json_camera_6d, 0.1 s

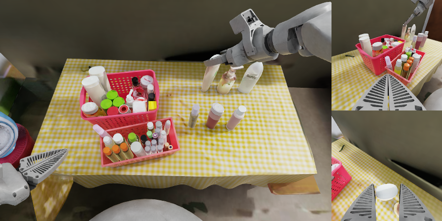R 179 -187 699, -35 -8 93, 82 -51 26, 69. L -299 125 568, 53 -33 78, 78 54 -31, 0. Base. Camera 716, -1 -48 -88
{"right": {"position": [0.179, -0.187, 0.699], "rotation": [-0.455, -0.858, -0.239, 0.820, -0.508, 0.265], "gripper": 0.069}, "left": {"position": [-0.299, 0.125, 0.568], "rotation": [0.320, -0.776, -0.544, 0.783, 0.540, -0.310], "gripper": 0.000}, "base": [0.000, 0.000, 0.000]}

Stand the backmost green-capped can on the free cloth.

{"right": {"position": [0.179, -0.194, 0.686], "rotation": [-0.455, -0.859, -0.235, 0.820, -0.508, 0.266], "gripper": 0.071}, "left": {"position": [-0.299, 0.125, 0.568], "rotation": [0.320, -0.776, -0.543, 0.783, 0.540, -0.310], "gripper": 0.000}, "base": [0.000, 0.000, 0.001]}
